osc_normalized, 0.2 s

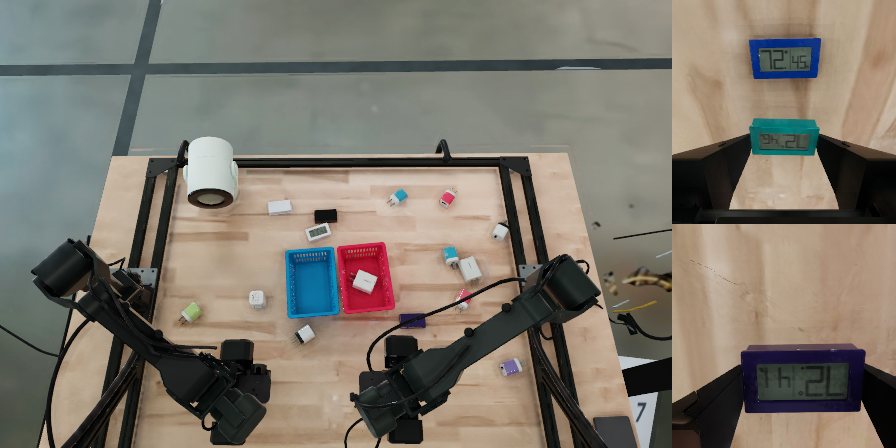R -197 -115 73, 1 10 -100, 100 -1 1, 57. L -200 186 52, 1 -20 -98, 100 -2 1, 57. Camera -273 -5 1031, 42 1 -91, 0 -100 -1

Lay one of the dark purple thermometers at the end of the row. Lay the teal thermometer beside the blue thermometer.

[-0.020, -0.030, -0.005, 0.000, 0.000, 0.000, -0.08, 0.000, 0.000, 0.000, 0.000, 0.000, 0.000, -0.07]
